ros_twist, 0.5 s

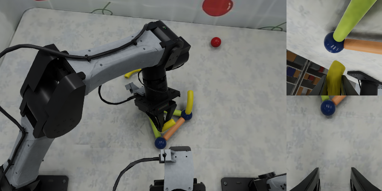R 8 -62 135, 42 0 -91, 6 -100 2, 36. L 158 -44 87, -62 -16 -77, 56 -78 -29, 17. Camera -20 -1 678, 41 1 -91, 1 -100 -1

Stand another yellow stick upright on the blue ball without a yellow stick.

right_twist: {linear: {x: 0.001, y: -0.001, z: -0.001}, angular: {x: -0.01, y: -0.01, z: -0.01}}
right_gripper: {position: 0.037}
left_twist: {linear: {x: -0.014, y: -0.014, z: -0.011}, angular: {x: 0.20, y: 0.44, z: 0.47}}
left_gripper: {position: 0.003}
